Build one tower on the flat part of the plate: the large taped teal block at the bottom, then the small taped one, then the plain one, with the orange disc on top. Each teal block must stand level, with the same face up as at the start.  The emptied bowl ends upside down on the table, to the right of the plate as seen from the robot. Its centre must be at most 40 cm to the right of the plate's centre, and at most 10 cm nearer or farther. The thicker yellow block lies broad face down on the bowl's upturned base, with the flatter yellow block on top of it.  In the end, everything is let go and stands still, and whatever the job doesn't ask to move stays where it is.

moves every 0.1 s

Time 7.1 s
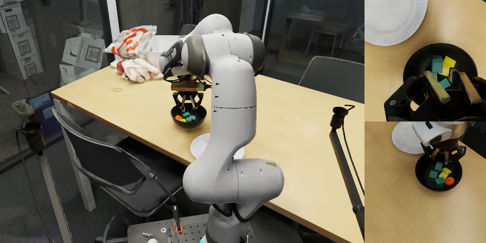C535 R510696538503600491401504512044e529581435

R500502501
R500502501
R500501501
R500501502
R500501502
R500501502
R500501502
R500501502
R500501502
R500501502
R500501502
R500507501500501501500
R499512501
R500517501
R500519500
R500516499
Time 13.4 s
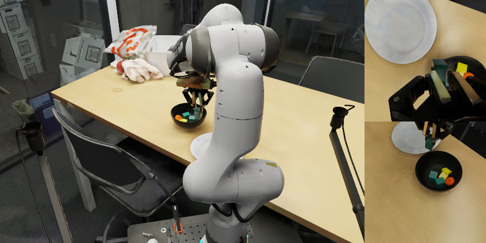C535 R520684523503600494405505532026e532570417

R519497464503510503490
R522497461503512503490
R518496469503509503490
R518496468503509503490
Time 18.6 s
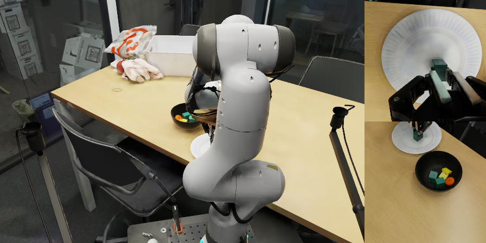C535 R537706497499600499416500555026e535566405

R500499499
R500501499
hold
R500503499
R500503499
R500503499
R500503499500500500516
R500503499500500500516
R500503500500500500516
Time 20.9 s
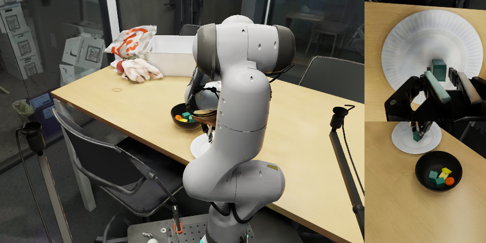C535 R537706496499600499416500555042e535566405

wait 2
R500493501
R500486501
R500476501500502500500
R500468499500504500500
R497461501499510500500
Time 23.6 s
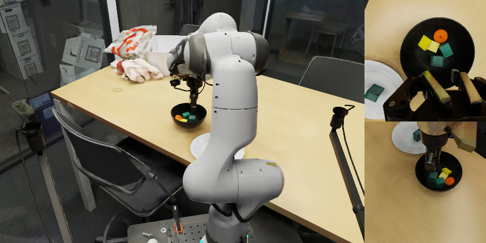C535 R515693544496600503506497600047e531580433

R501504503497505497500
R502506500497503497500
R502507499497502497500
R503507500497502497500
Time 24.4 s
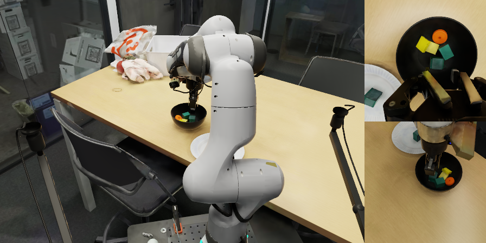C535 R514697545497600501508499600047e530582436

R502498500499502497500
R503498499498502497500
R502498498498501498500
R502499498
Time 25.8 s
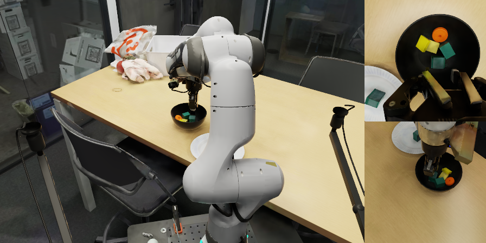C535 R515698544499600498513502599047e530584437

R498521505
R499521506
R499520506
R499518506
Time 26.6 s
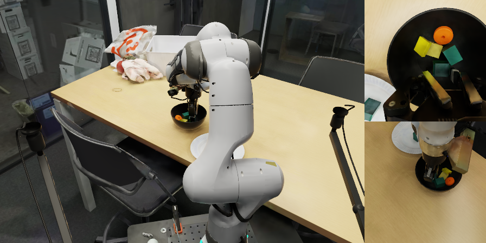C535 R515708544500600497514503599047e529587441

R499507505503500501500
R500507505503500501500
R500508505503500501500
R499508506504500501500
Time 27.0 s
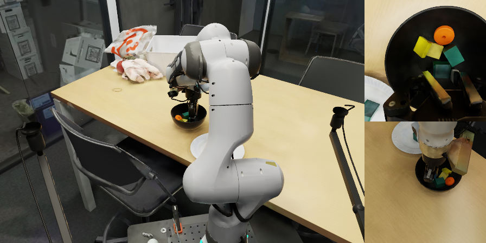C535 R515709544500600497515503599047e529588442

R499507506504500501500
R499505505503500501500
R499503504503500501500
R499501504503500501500
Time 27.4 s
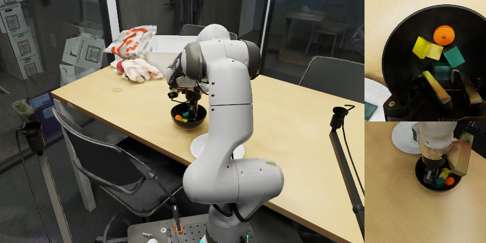C535 R515711544500600497515503599047e529589442

R499501504503500501500
R499501504503500501500
R500501503
hold
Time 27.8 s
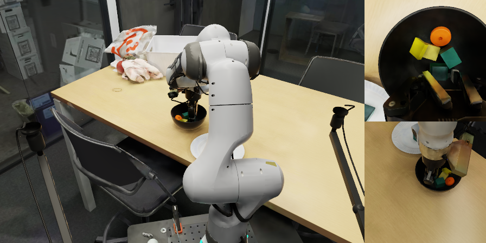C535 R515711546499600499515501599047e529589442

R500501498
R500501497
R500500497
R500499497
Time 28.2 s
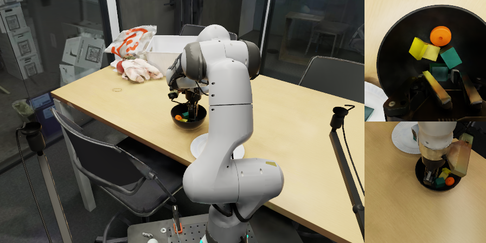C535 R515711546499600500515500599047e529589442

R500498498
R500498498
R500498498
R500498498
R500498499
R500497499
R500497499
R500498499
hold
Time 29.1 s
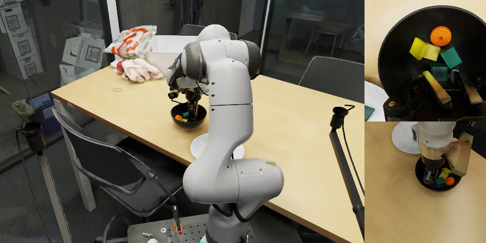C535 R515711546499600500515500599047e529588442

hold
hold
R500500499500500500460
R500500500500500500460
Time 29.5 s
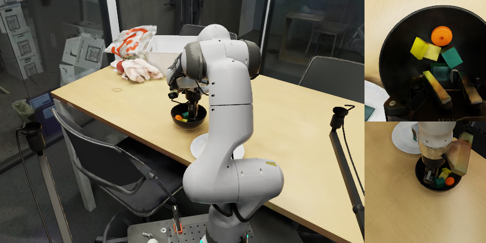C535 R515711545499600500515500599040e529588442

R500500500500500500460
R500500500500500500466
R500500500500500500467
R500500500500500500467
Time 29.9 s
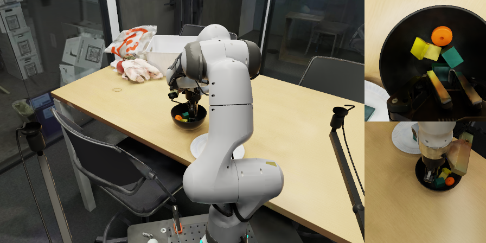C535 R515711545499600500515500599033e529588442

R500500500500500500467
hold
R500493500
R500485500
R500472500
R500462499
R501454495498502500490
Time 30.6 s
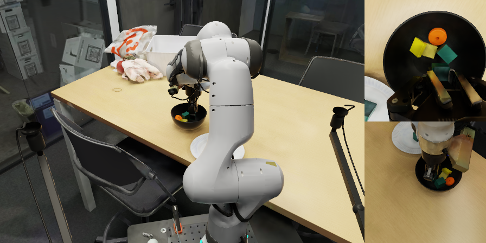C535 R515704546498600502515498599033e529586439

R502450493498504499490
R507453482498508499490
R512459471498511499490
R516473459497513499490
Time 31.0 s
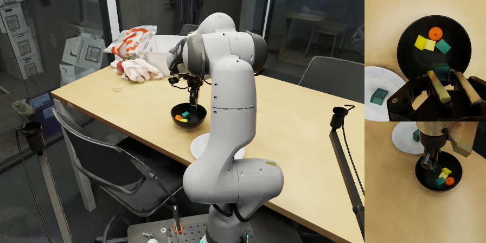C535 R517691543498600502520498598033e530580432

R519485450497513499490
R520493445497513499490
R514497458498510500490
R513498460500510500490
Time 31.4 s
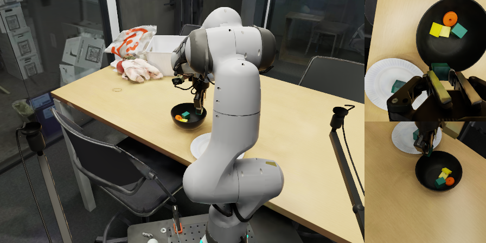C535 R522688530499600499529501596033e532573422

R514498461501511500490
R517499457501512499490
R513498468501510499490
R514496467502510499490
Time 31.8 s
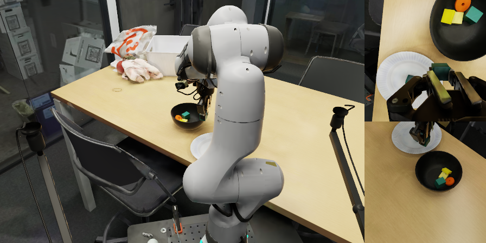C535 R526689519499600499537502593033e533569414

R516496465502510500490
R519496460502512499490
R515496470502509499490
R515496468502510499490
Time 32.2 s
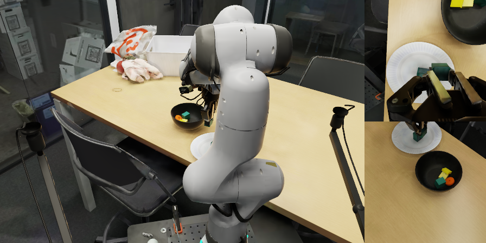C535 R531689508498600499544502590033e535566405

R516497467502510499490
R518499464502511499490
R515498472502509499490
R511505481502507499490
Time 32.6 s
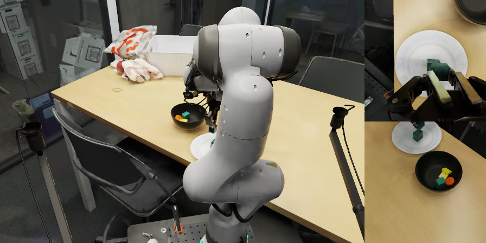C535 R535690498498600498551502586033e536564397

R508510489502505499490
R506515495502504498490
R505516498502503498490
R505513501502503498490
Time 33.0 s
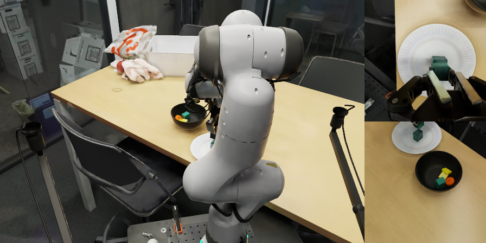C535 R536695493498600499552502585033e536564395

R504511504501503498490
R504509507501503498490
R504509509
R504507511
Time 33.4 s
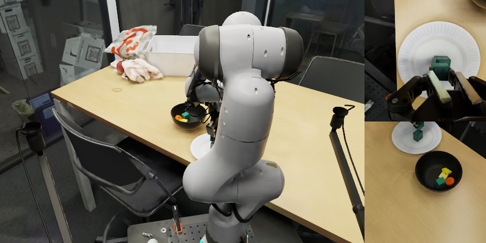C535 R536697492498600500553501585033e536564395

R503507511
R503507511
R503508511
R503508511
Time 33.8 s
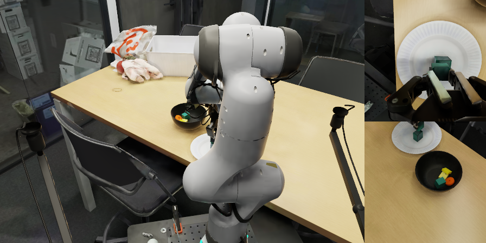C535 R536699492498600500553501585033e536564396

R503507511
R503505511
R503503511
R503502511
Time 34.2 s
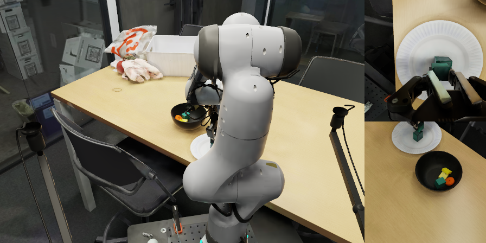C535 R536700492498600500553501585033e536564397

R503501511
R503501510
R503501509
R502500508
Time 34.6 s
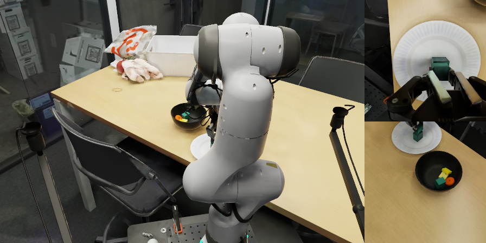C535 R537700494499600501555500584033e536564399

R501500505
R499499503
R499499500
R499499498
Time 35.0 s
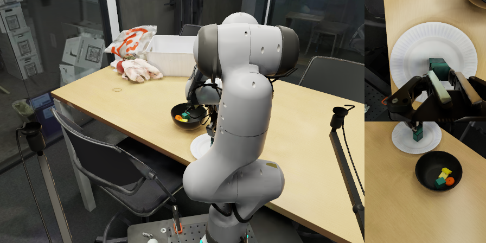C535 R537700495500600501555500584033e536565400

R499499497
R500499497
R500499497
R500499497
R500499497
R500499497
R500499497
R500499497
R500499497
R500499497
R500499498
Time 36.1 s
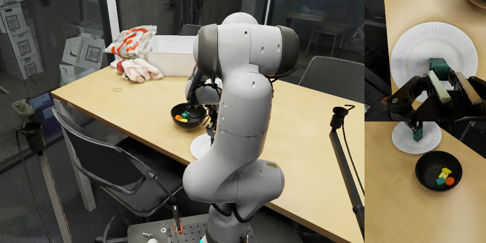C535 R537700495500600500555500584033e536565400

R500499498
R500499499
hold
R500499499
R500501499
hold
R500502499
R500502500
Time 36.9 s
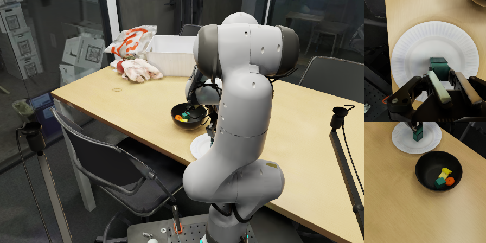C535 R537700494500600500555500584033e536565400

R500502500
R500502501500499500516
R500502501501499500516
R500502501501499500516
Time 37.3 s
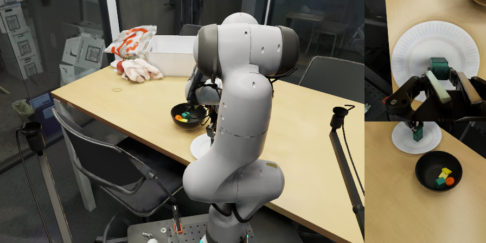C535 R537701494500600500555500584044e536565400

R500502502501499500509
R500501502
R500501502
R500501502
R500501502
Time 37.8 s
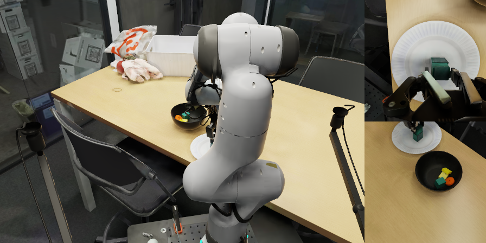C535 R537701494500600500554500584049e536565400

R500501502
hold
hold
hold
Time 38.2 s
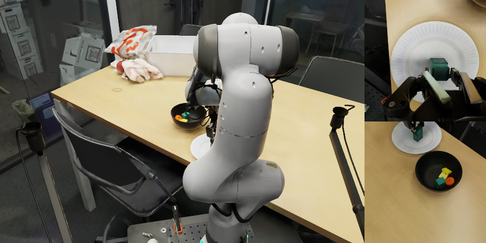C535 R537701494500600501554500584049e536565400

R500494500
R500486500
R500476500
R500467500
R496464506499494500500
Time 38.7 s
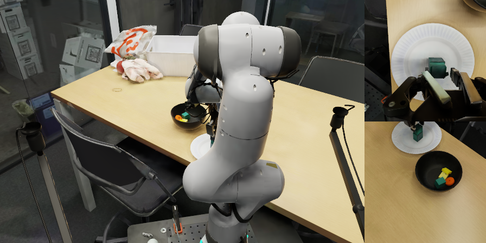C535 R536697495499600503553498584049e536564397

R491464513498489500500
R485473525498483500500
R479482534498480499500
R481491531497483499500
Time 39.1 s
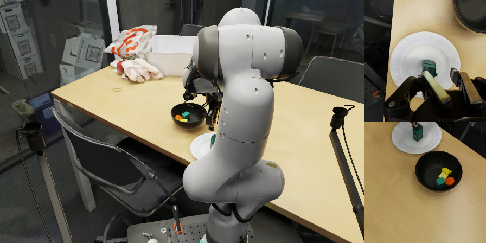C535 R533688502500600506539495592049e535564396

R478499535497483499500
R476503539496481499500
R479504535496484499500
R478504539496482499500
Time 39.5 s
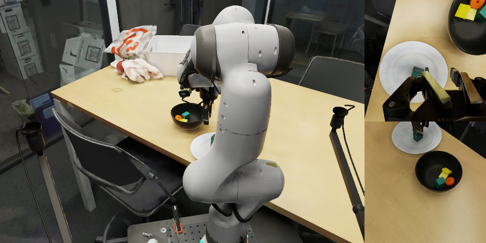C535 R528687511499600507523494597049e534565403

R477504541497481499500
R480503536497483499500
R478503539496482498495
R476504541496481498495
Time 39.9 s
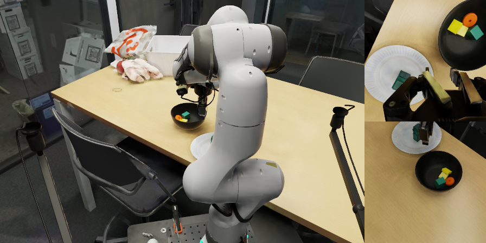C535 R523687521499600508504492600046e533568411

R479503536496484498500
R477504539497483499500
R476505541497481498500
R479504536497483498500
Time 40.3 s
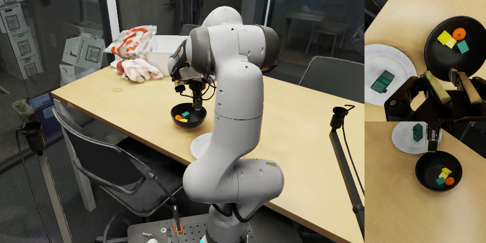C535 R517687532499600509486491599043e532571419

R477505538497482498500
R477505539497482498500
R479505535496483498500
R481510532496486498500
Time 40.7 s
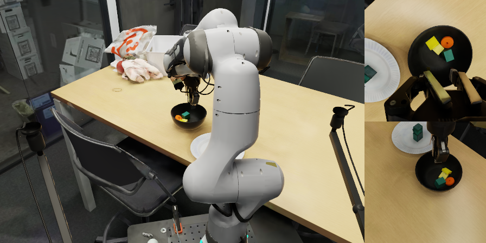C535 R512687542498600510469490595043e530576427

R483514528496488498500
R485516524496490498500
R487516520496492499500
R489513516497493499500
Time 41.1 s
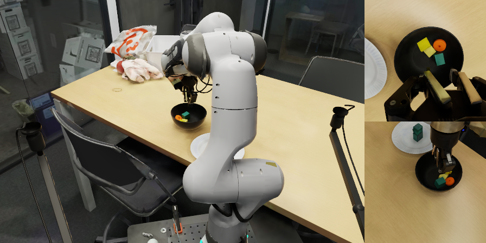C535 R509690548498600510460490591043e529580433

R492513511497496499500
R494512507497497499500
R495513504497499498500
R495514503497499498500
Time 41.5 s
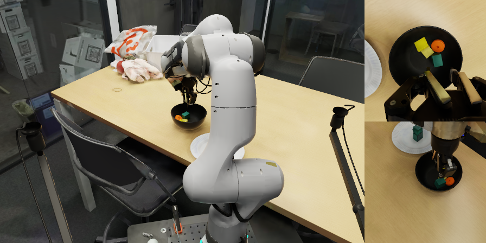C535 R508693550498600509457491590043e529582435

R495515503497500499500
R494513504
R495510504
R495507504
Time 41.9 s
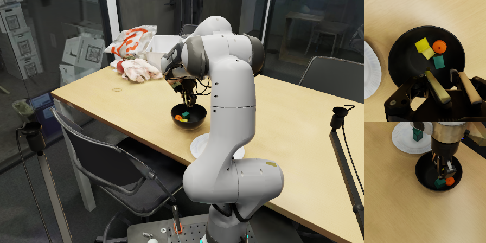C535 R508695550498600508457492590043e529583436

R495505504
R495505504
R495505504
R495505503
